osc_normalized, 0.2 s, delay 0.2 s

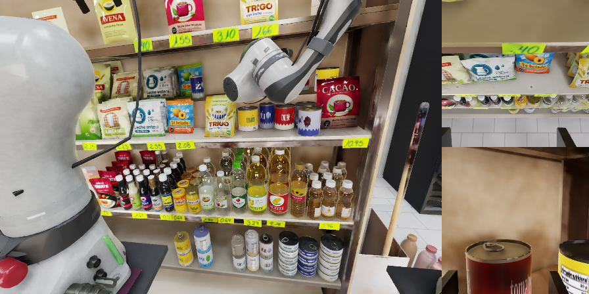R 653 -141 174, 78 -62 1, -62 -78 -1, 79. L 325 362 388, 46 -1 -89, 0 -100 1, 88. Camera -195 -13 242, 90 21 -38, 18 -98 -10

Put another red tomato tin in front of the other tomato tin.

[0.061, -0.051, 0.002, 0.000, 0.000, 0.000, -0.79, 0.000, 0.000, 0.000, 0.000, 0.000, 0.000, -1.00]
